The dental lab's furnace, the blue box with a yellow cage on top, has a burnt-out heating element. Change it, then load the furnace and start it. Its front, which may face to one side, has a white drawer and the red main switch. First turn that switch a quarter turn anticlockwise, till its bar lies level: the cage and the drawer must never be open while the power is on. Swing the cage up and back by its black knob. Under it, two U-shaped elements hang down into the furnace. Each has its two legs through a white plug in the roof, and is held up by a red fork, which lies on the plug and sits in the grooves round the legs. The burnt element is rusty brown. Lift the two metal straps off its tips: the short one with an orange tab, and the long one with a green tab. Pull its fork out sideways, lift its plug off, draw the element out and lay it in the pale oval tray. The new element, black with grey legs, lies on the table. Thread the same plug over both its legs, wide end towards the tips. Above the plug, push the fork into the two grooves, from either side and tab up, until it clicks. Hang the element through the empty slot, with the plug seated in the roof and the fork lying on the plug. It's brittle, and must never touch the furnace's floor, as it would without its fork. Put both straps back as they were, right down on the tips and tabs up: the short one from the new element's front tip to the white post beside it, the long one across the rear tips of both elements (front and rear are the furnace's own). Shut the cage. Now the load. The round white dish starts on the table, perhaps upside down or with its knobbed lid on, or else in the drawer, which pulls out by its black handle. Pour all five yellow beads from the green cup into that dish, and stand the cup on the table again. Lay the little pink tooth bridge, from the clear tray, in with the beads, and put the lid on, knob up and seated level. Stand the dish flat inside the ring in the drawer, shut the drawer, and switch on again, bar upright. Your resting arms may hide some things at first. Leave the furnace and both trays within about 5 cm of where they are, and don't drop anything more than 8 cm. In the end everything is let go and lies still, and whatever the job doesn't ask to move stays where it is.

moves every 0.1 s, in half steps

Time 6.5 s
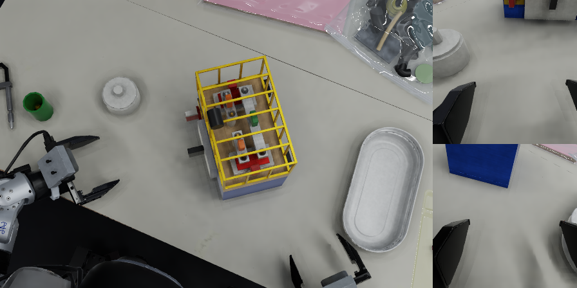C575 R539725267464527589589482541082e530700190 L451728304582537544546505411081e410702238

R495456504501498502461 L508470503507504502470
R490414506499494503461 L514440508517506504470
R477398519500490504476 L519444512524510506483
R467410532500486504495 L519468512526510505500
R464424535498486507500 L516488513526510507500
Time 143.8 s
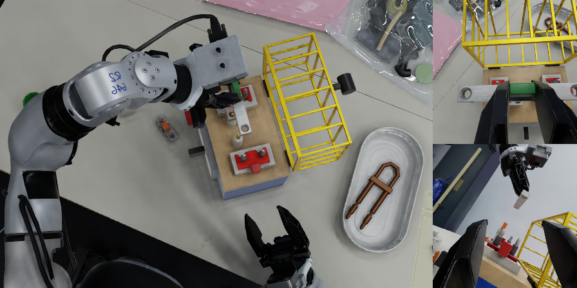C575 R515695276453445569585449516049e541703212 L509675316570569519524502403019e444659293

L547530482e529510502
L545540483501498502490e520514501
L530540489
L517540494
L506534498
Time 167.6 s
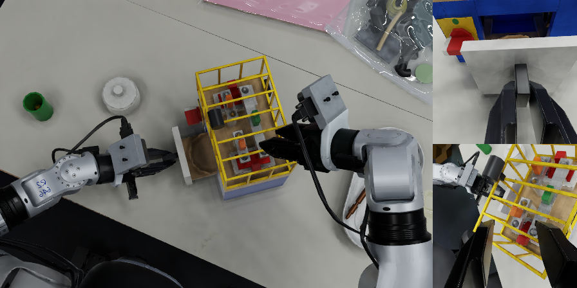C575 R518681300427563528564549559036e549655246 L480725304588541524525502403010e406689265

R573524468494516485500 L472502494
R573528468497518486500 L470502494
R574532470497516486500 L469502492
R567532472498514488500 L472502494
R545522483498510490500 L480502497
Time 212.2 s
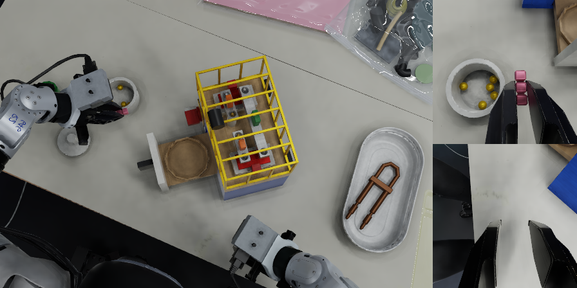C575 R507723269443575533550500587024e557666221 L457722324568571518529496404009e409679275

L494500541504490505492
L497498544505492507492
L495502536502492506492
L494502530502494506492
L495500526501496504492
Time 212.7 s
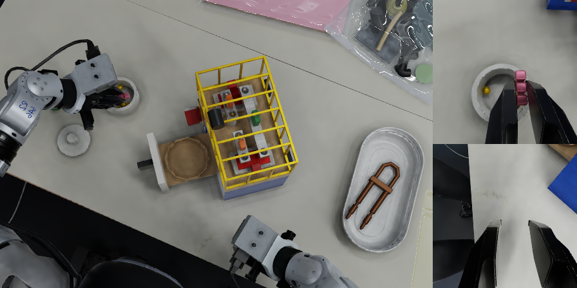C575 R507723269443575533550500587024e557666221 L458723332564573522534499406009e413680279

L496498523503496503492
L497498520
L497496520503496501492
L500494522
L499494515
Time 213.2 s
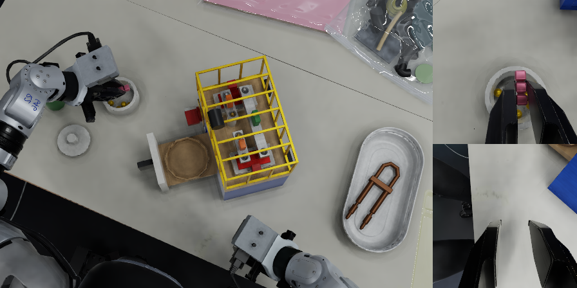C575 R507723269443575533550500587024e557666221 L457724336562574524536500407009e415681281

L499494509
L500492506
L502492506
L502492506
L501492504
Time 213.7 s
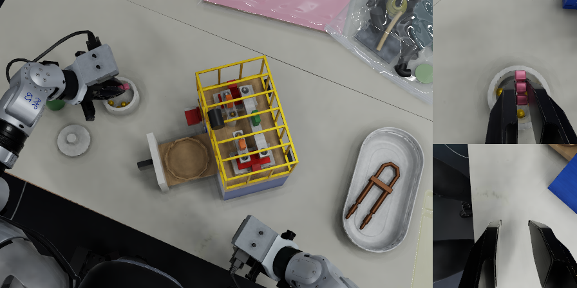C575 R507723269443575533550500587024e557666221 L457724336562575524536500407009e416681281

L501494504
L501494504
L499496503
hold
hold
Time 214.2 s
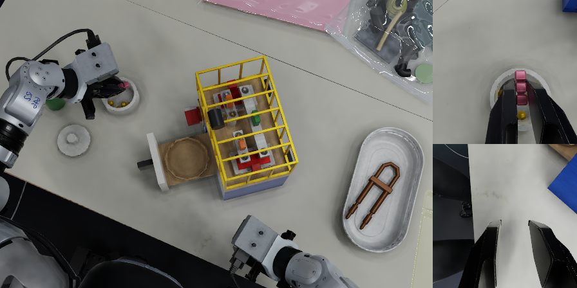C575 R507723269443575533550500587024e557666221 L457723337563574525536501407009e416681281

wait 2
L499512496
L498522494
L499524496
L500520500
L498520501
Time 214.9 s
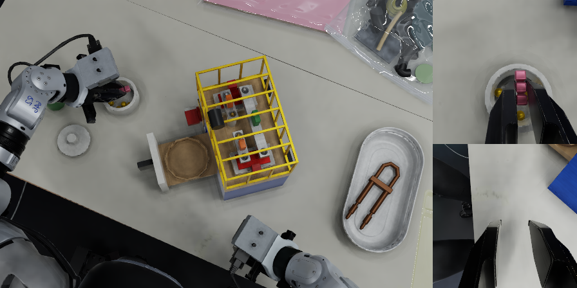C575 R507723269443575533550500587024e557666221 L457726336563574524536500407009e416682281

L497520499
L497522499
L499522498
L499518498
L497510499
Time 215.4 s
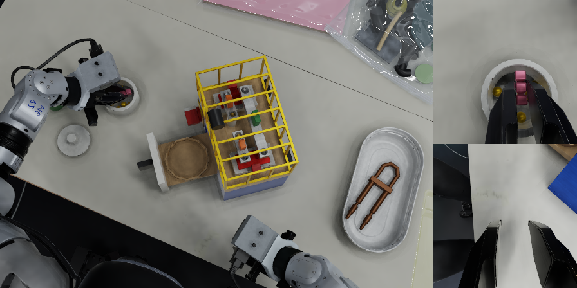C575 R507723269443575533550500587024e557666221 L457729336563574525536501407009e417684281

L500506500
L499506498
L499504498
hold
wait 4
L500500500501500502514
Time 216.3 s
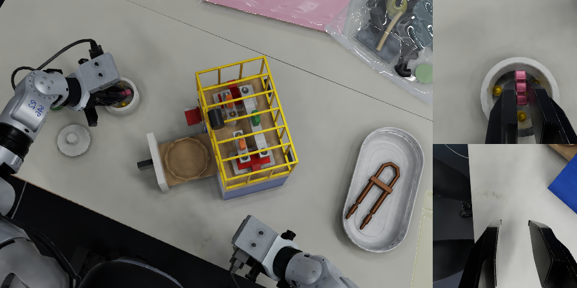C575 R507723269443575533550500587024e557666221 L457730336563574525536501407010e417684281

L500500500501500502508
L500502500500500500505
hold
hold
hold
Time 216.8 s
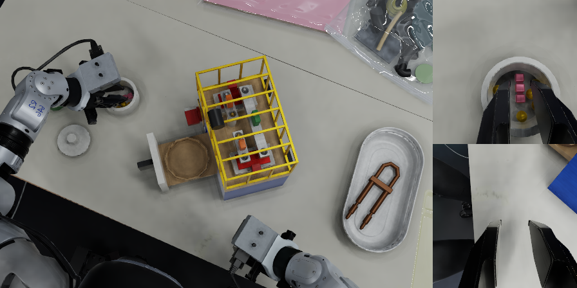C575 R507723269443575533550500587024e557666221 L457730336562574525536501407017e416684281

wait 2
L493474494
L485446489
L480452480
L483472477
L484488476
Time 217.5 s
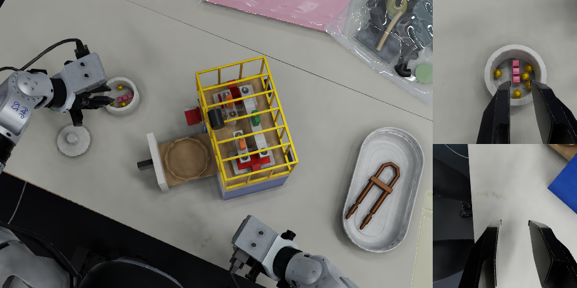C575 R507723269443575533550500587024e557666221 L451725332561575525536501407017e411680278

L487488483
L491488488
L491488493
L491488493
L490490491
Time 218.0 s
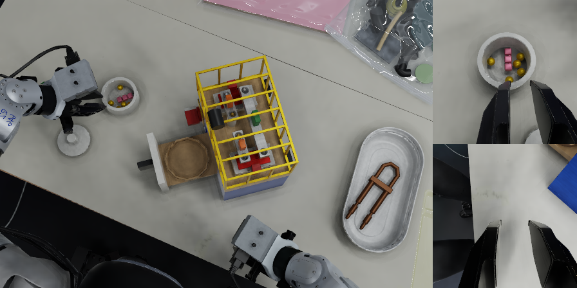C575 R507723269443575533550500587024e557666221 L449724329562575524535501407017e409678275

L490490491
L494490496
L498490501
L501494502
L499494503
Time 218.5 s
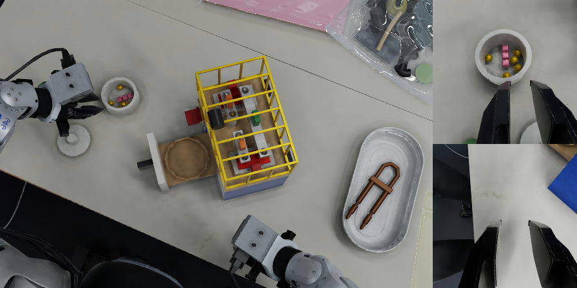C575 R507723269443575533550500587024e557666221 L447723328562575524535501406017e407677274

L499494503
L499496503
L499496503
hold
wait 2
L476508481500500500516
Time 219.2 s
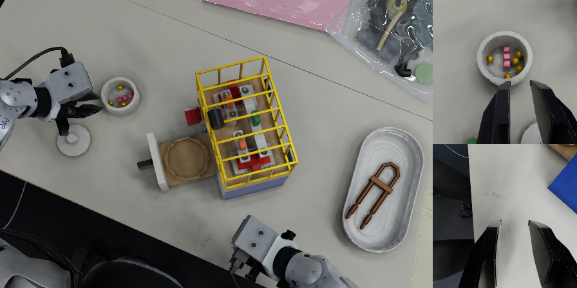C575 R507723269443575533550500587024e557666221 L447722328563574525536501407017e407677274

L454516464502500499516
L462510467503500497509
L474500471506502493500
L470502471506502493500
L464506469504502494500
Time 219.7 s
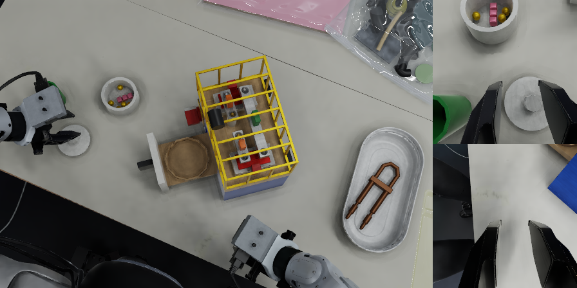C575 R507723269443575533550500587024e557666221 L436727319562574525537500407032e402672266

L484498487506502493500
L484498491
L480504486
L475508484
L480504486
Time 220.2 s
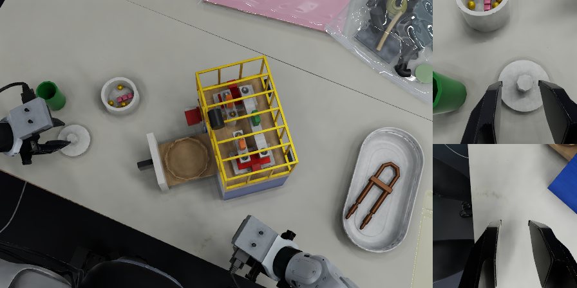C575 R507723269443575533550500587024e557666221 L432727316564572526536502407032e401671264

L484504487
L485504489
L486506490499500498500
L483506489
L485508489
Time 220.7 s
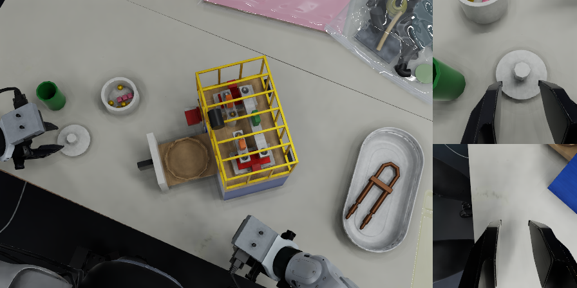C575 R507723269443575533550500587024e557666221 L429728314565572526536502407032e400670262

L489508489
L494504496
L496506495
L496506495
L496506495
L496504495
L496504495
L499504496
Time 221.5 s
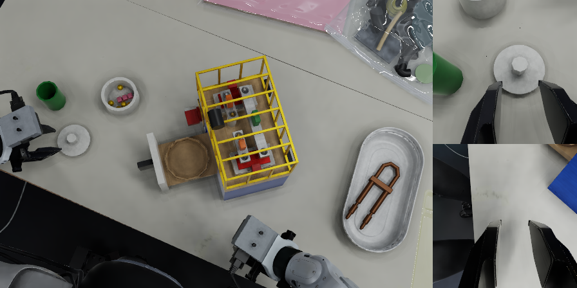C575 R507723269443575533550500587024e557666221 L428728313565572526536502407032e400670262

hold
hold
hold
hold
L507506502
L512512504
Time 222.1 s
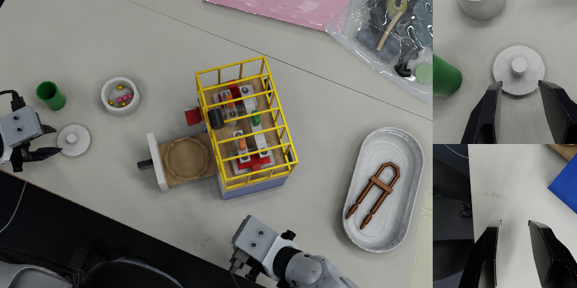C575 R507723269443575533550500587024e557666221 L429728313565571526536501407032e400670262

L516518502
L513520501
L511516502
L510516503
L509516501
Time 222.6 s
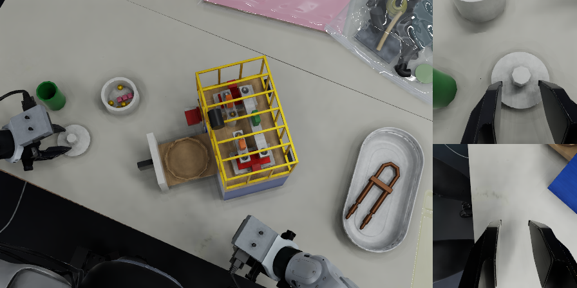C575 R507723269443575533550500587024e557666221 L432732314565571526536501407032e401674263

L509514501
L507512502
L504508500
L502504499
hold
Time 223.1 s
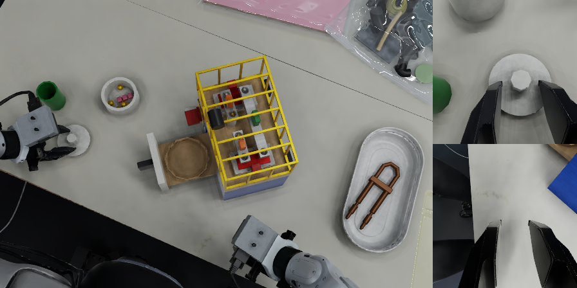C575 R507723269443575533550500587024e557666221 L433733315565571526536501407032e401676263

hold
hold
L500502500502500499467
L500500500502500499467
L500500500502500499481
L500500500500500500484
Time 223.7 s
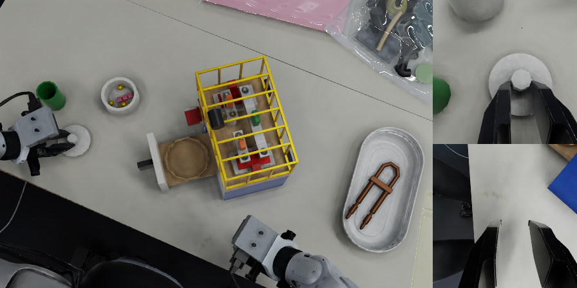C575 R507723269443575533550500587024e557666221 L433734314565571527536501407016e401676263

L498500501500500500484
L498500501500500500484
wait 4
L503474503
L507450506
L524442525500504496490
L539448545502504493490
L538460550500504496490
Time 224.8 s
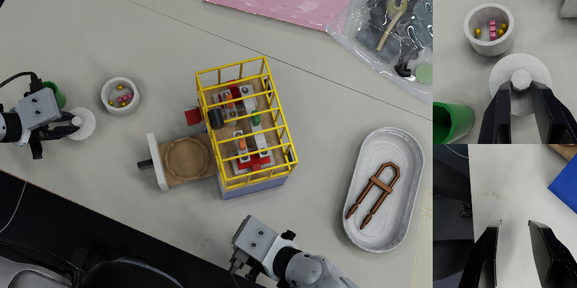C575 R507723269443575533550500587024e557666221 L438723321568568527533503406016e402672266

L515484528
L514500520494498502490
L518506519494496502490
L520506520497496503490
L515506516498496505490
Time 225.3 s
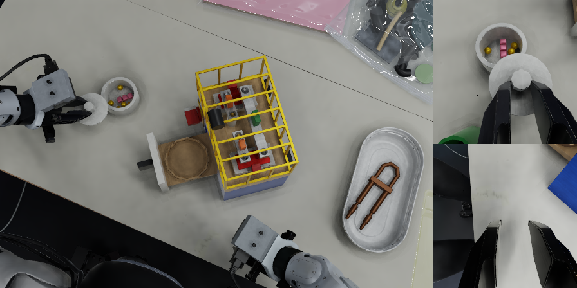C575 R507723269443575533550500587024e557666221 L443722326567569525534502406016e405676270

L514506514
L512502515
L509502514498496501490
L509500512
L511500511
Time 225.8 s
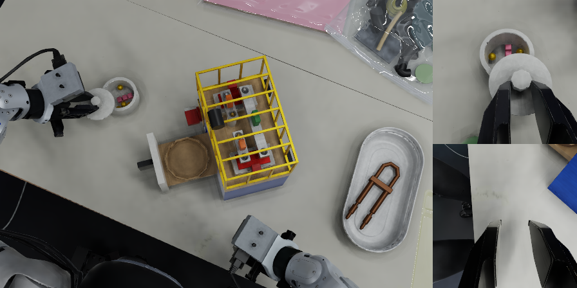C575 R507723269443575533550500587024e557666221 L446722329566570526536500407016e407677273

L510498509
L505500507
L501500504
L501498504
L503496503
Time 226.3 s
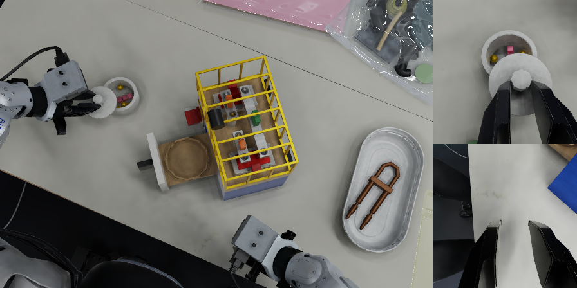C575 R507723269443575533550500587024e557666221 L446723329566571526536500407016e407678273

L503496503
L503496501
hold
hold
L515500511501500502490
L524502519
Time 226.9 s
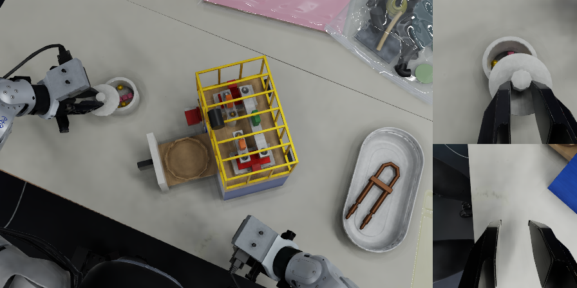C575 R507723269443575533550500587024e557666221 L449722331566570526535501406016e408678275

L522506519500498504490
L512514515498498507490
L512512515498498505490
L511512513
L508510510
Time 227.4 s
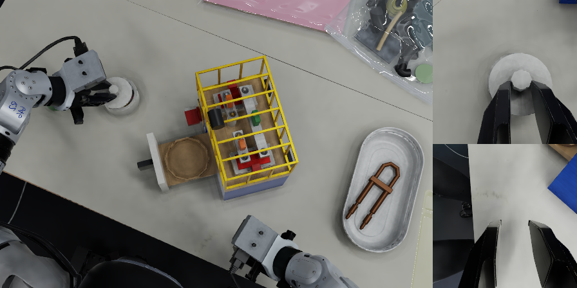C575 R507723269443575533550500587024e557666221 L453723334565572526536501407016e412681278

L507508506
L504510505501500502490
L501514504
L501514502
L501508502
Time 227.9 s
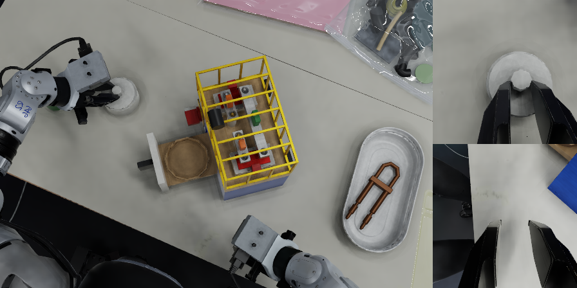C575 R507723269443575533550500587024e557666221 L454726335564572526536501407016e414682279

hold
hold
hold
L500502500500500500540
L500502500500500500540
L500502500501500502540
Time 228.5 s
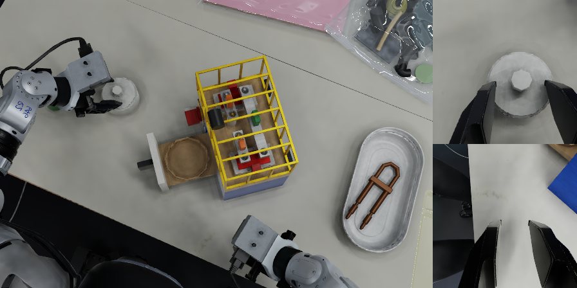C575 R507723269443575533550500587024e557666221 L454726335564572526536502407043e414682279

L500500500500500500538
L500500500500500500524
L500500500500500500510
hold
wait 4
L485482493498498501500
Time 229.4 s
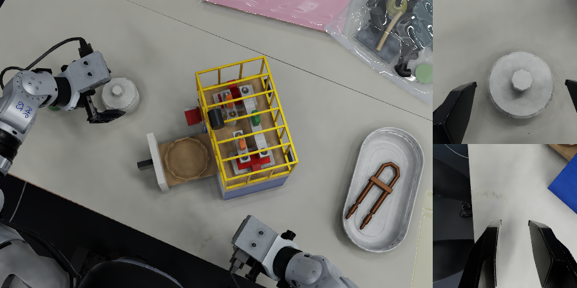C575 R507723269443575533550500587024e557666221 L453726335563573526536502407080e413682279

L469464486498494501500
L478466483495482504500
L498476488493470505500
L510490492490462506500
L506496493488458509500
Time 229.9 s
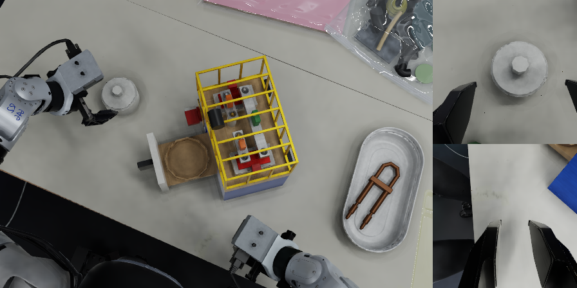C575 R507723269443575533550500587024e557666221 L450722333553577534553501415080e409677276

L504498494487458511500
L504496494489460511500
L505500492489460511500
L503500492490458512500
L502496495492474507500
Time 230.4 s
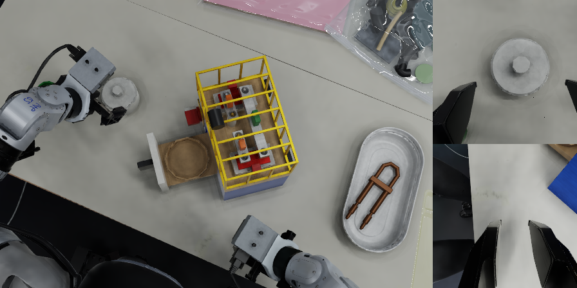C575 R507723269443575533550500587024e557666221 L451723332535584542576501435080e412679278

L499496496495488504500
L496496500
L499496503
L503496501
L503496501
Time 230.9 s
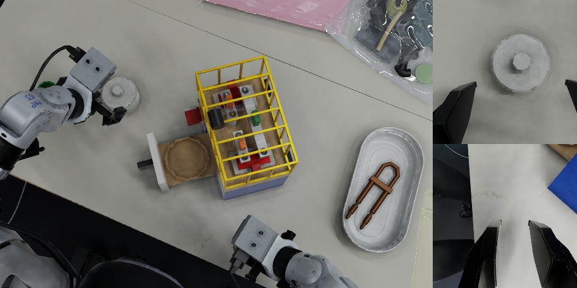C575 R507723269443575533550500587024e557666221 L450722332532585542578502437080e413680279

hold
hold
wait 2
L503506503
L506512504
L508520510
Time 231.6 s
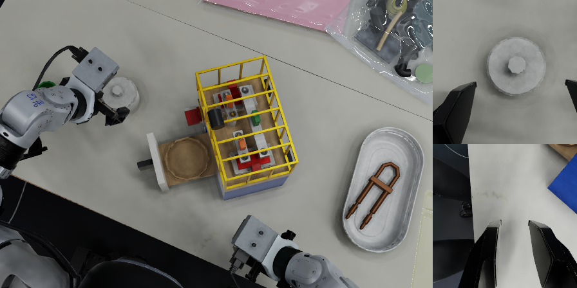C575 R507723269443575533550500587024e557666221 L452723332533585541578500437080e414681280

L508526514
L506528517
L504526516
L503522514
L501514508
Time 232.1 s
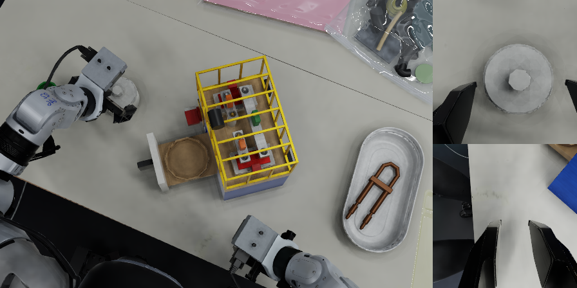C575 R507723269443575533550500587024e557666221 L454728334533585541578500438080e416683281

L500512506
L503512507
L504514509
L504514509
L501512508
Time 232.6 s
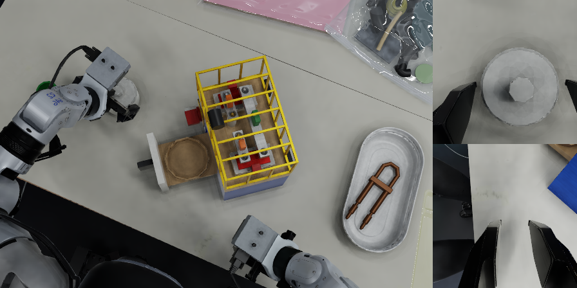C575 R507723269443575533550500587024e557666221 L455731336532585541578501438080e418684282

L500508504
L499504503
hold
hold
hold
L501502502503502501460
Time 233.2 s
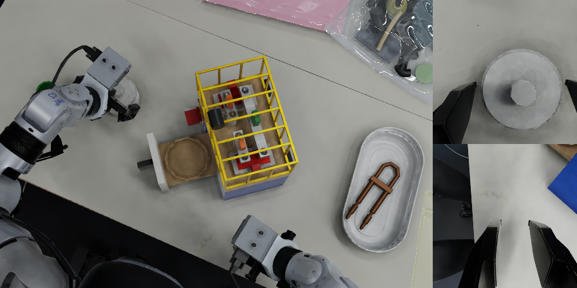C575 R507723269443575533550500587024e557666221 L455731336532585542578501438074e418685282

L500502500500502500460
L500500500500502500460
L500500500500500500460
L499502498500500500460
L499500498500500500460
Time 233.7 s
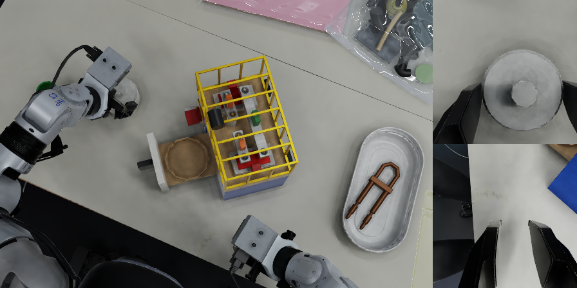C575 R507723269443575533550500587024e557666221 L455731336533585542578501437065e418685282

L500500500
hold
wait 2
L501474497
L503448497500502500490
L527416477500516494490
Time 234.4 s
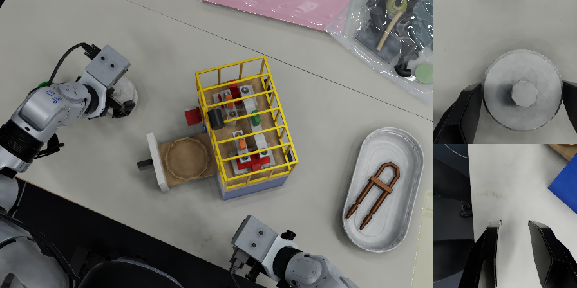C575 R507723269443575533550500587024e557666221 L455727335533585541577502436065e418683282

L548398464500526489490
L567402445502538489490
L576410435503542490490
L572432436506540493490
L568450442507538497490
